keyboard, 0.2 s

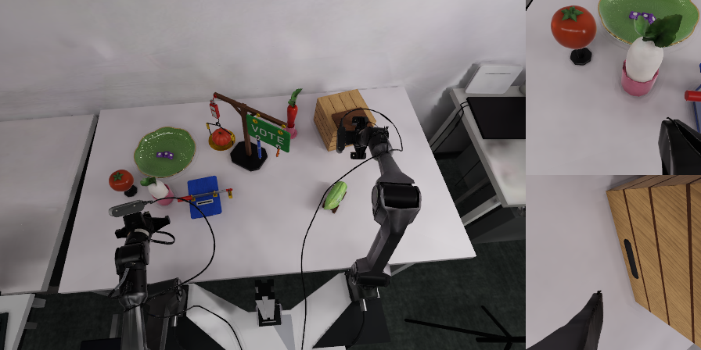R 320 913 661, 2 82 57, 3 -57 82, 99. L -367 830 329, -23 66 71, 96 2 29, 0. Camera 1034, -2 87 49, 100 3 0

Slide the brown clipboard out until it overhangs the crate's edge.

R> x1
